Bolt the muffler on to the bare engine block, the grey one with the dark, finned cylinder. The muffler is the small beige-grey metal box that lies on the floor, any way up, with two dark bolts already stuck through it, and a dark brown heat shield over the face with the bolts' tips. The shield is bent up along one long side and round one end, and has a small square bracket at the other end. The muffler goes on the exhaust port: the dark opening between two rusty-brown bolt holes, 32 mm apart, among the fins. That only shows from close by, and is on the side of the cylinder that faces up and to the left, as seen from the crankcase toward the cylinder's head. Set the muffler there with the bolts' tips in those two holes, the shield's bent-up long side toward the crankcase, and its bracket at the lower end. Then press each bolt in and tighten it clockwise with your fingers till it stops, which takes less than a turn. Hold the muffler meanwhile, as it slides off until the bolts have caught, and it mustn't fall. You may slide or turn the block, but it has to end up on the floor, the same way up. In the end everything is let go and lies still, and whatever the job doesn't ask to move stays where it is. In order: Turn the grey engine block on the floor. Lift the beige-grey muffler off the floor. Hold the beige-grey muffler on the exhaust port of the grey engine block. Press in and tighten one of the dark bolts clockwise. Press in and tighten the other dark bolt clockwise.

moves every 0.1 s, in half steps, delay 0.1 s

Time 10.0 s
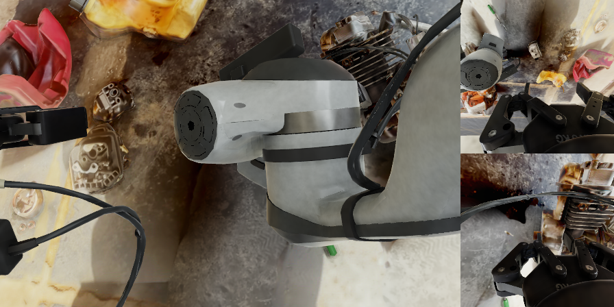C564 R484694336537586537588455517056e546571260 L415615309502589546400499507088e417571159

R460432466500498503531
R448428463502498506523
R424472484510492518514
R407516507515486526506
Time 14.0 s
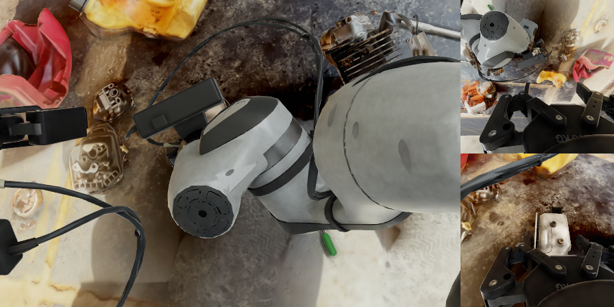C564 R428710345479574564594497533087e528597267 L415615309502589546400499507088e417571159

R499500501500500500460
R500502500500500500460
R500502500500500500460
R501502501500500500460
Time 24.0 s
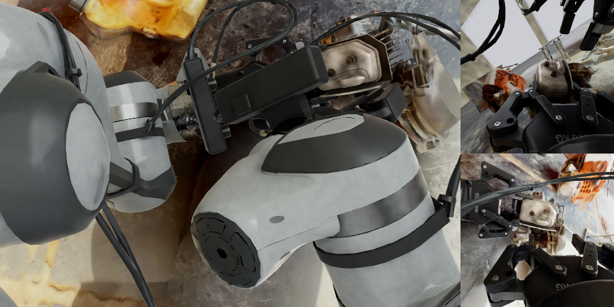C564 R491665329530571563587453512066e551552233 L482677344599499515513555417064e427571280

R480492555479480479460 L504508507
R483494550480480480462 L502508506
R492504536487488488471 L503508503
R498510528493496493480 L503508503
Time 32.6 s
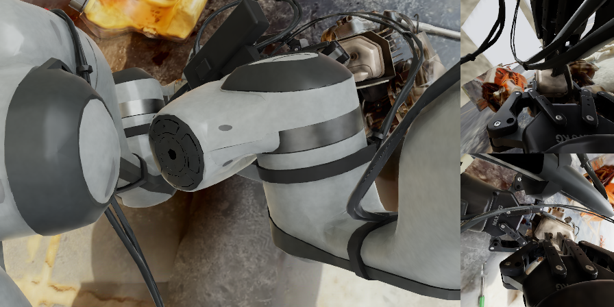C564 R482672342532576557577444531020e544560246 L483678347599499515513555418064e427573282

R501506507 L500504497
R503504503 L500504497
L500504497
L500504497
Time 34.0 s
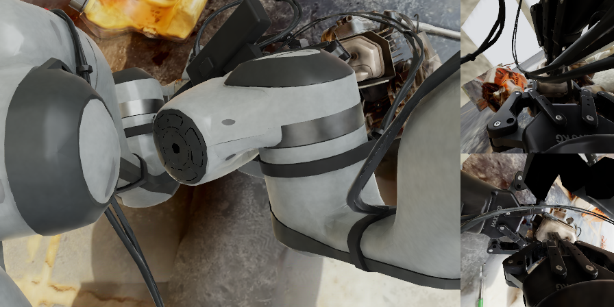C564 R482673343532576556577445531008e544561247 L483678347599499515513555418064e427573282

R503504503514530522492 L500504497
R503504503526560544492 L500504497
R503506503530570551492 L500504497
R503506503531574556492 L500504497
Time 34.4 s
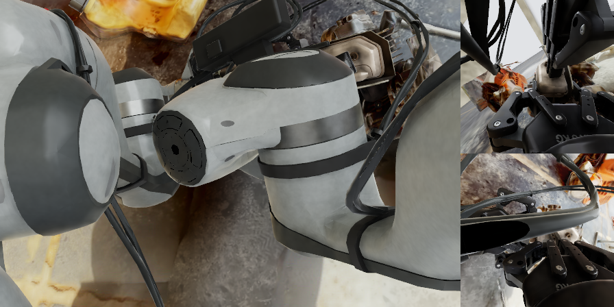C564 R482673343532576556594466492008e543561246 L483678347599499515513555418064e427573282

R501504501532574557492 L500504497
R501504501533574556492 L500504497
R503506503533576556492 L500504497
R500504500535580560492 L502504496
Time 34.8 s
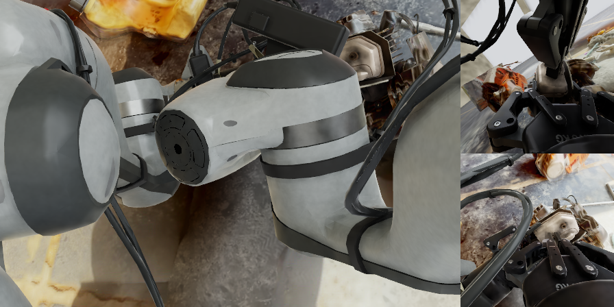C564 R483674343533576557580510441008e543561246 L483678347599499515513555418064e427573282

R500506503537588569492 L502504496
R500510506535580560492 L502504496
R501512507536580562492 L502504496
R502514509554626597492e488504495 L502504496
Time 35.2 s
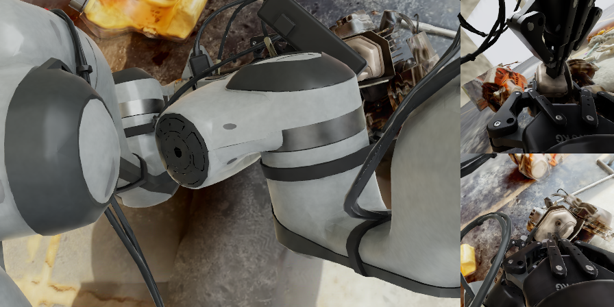C564 R483674343533576556556532424008e542561245 L483678347599499515513555418064e427573282

R502514509558630598492 L502504496
R502516511549610585492e486506496 L502504496
R503518513565648613492e482506495 L502504496
R505520514577672629492e478508493 L502504496
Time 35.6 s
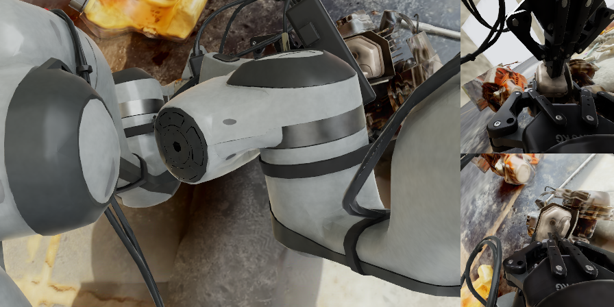C564 R483674343533576556523551417008e542561245 L483678347599499515513555418064e427573282

R505522517574670629492e479508497 L502504496
R507524520586700654492e479510497 L502504496
R507526520585694644492e476512497 L502504496
R507524520577676632492e479512500 L502504496
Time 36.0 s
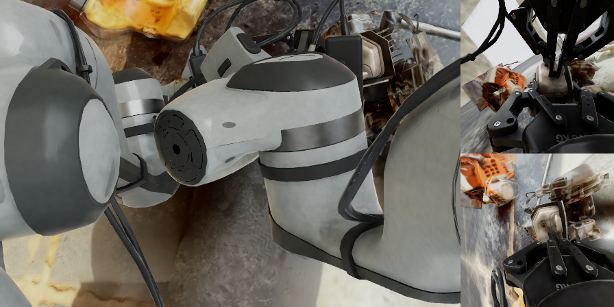C564 R483674343533576556496561421008e541561244 L483678347599499515513555418064e427573282

R507526523582688644492e480512502 L502504496
R508528525575666623492e477514501 L502504496
R508528525559632600492e481514506 L502504496
R510524523545602578492e485514508 L502504496
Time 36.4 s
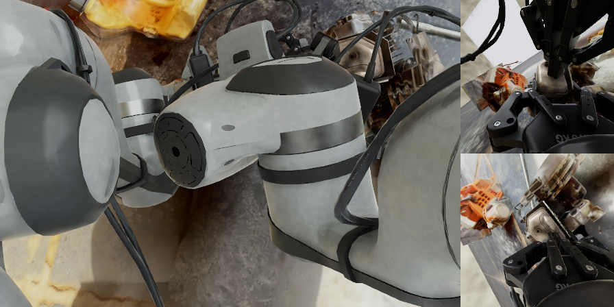C564 R483674343533576556446563445008e540561243 L483678347599499515513555418064e427573282

R510526523544594573492e485514508 L502504496
R509520519528560547492e487512509 L502504496
R500500500500500500492 L502504496
R500500500500500500492 L502504496
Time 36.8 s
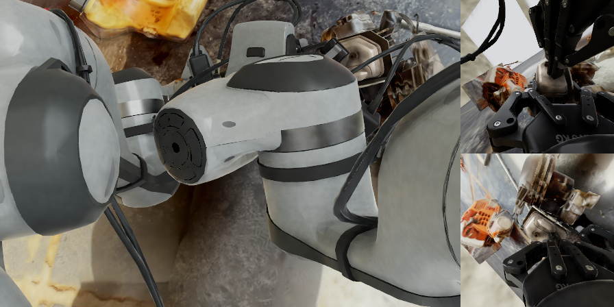C564 R483674343533576557434561456008e540561243 L483678347599499515513555418064e427573282

R501498501503518513492 L502504496
R501498499502508506492 L502504496
L502504496
L502504496
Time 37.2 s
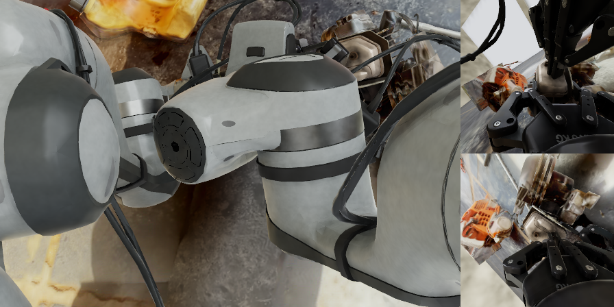C564 R483674343532577555427558463008e540561243 L483678347599499515513555418064e427573282

L502504496
L502504496
L502504496
L502504496
L502504496
L502504496
R500498500510526518492 L502504496
R500498500521550535492 L502504496
R500498500514532522492 L502504496
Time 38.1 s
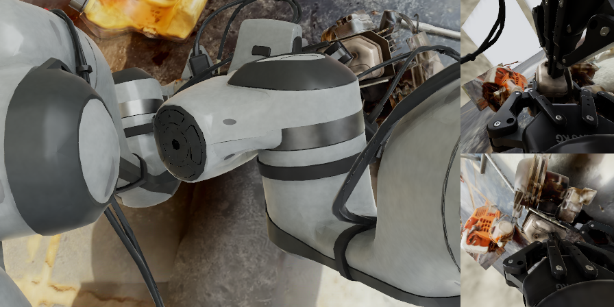C564 R483674343532577555415549481008e540561243 L483678347599499515513555418064e427573282

R500498500504508504492 L502504496
L502504496
L502504496
L502504496
L502504496
L502504496
L502504496
R497494497501500499514 L502504496501500501524
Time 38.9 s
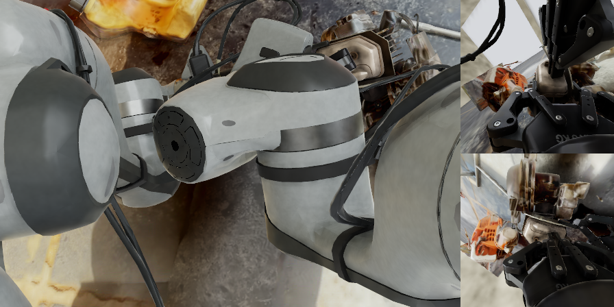C564 R483674343532577555413547485008e540561242 L483678347599499515513555418064e427573282

R496488493501500499512 L502504496501500501524
R491470484500500500512 L486498494501500501524
R486464478 L469484492500500500517
R486454475 L447470491501500499507
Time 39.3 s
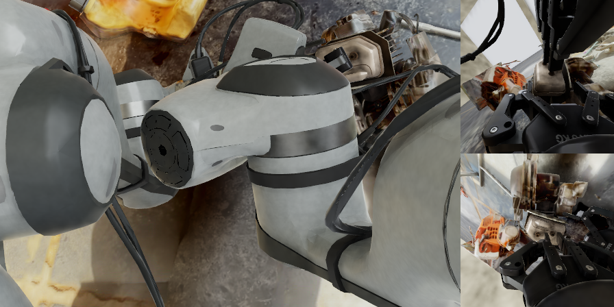C564 R481668340533577555413547486020e541559239 L481679346599500516513556418088e426572281

R483446472 L443466487
R485452474 L454474487
R488466481 L465480491
R492488491 L479484494
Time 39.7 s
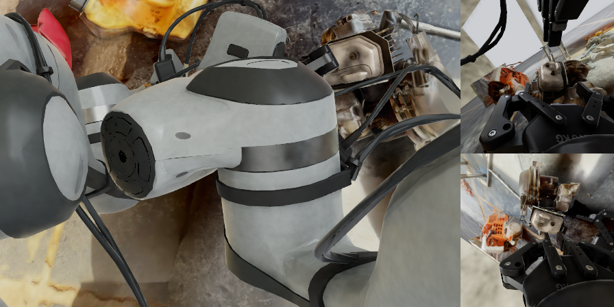C564 R479657335533577555413548486020e544555235 L471674345599500516513556418088e423570279

R495494497 L485486495
R496498498 L493490495
L496492496
R497506500 L497494497
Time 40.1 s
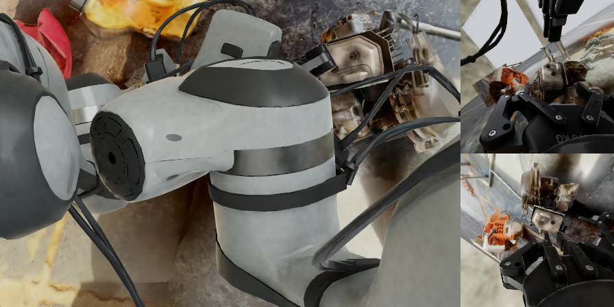C564 R478655334533577555413547485020e544555234 L470674345599500515513556418088e422569279

R497506500 L497494497
R496506501 L497494497
R496504501 L499496499
R497504503
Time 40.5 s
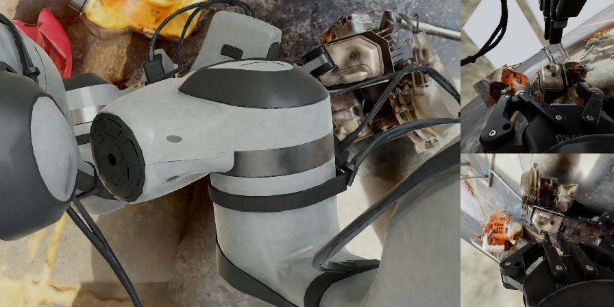C564 R478656334533577555413547485020e544555234 L470673344599499515513556418088e422569278

hold
hold
hold
hold
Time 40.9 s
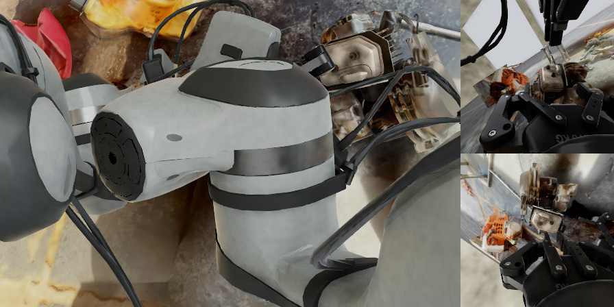C564 R478656334532577555413547485020e544555234 L470673344599499515513556418088e422569278

hold
hold
hold
hold
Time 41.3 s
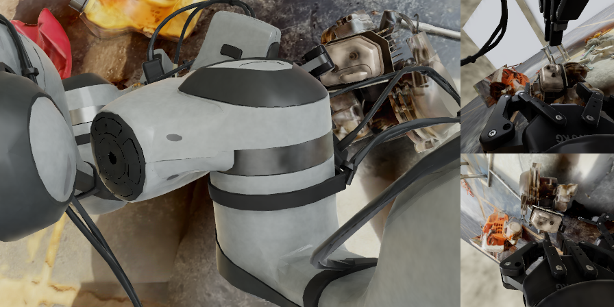C564 R478656334532577555413547485020e544555234 L470673344599499515513556418088e422569278

hold
hold
hold
hold
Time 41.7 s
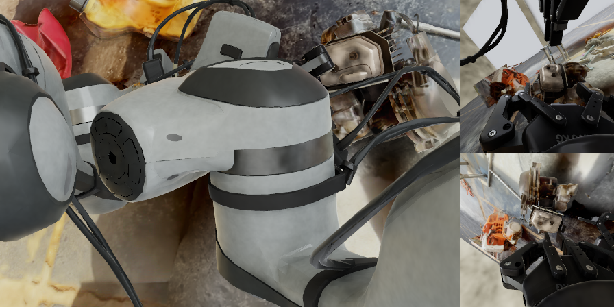C564 R478656334532577555413547485020e544555234 L470673344599499515513556418088e422569278

done
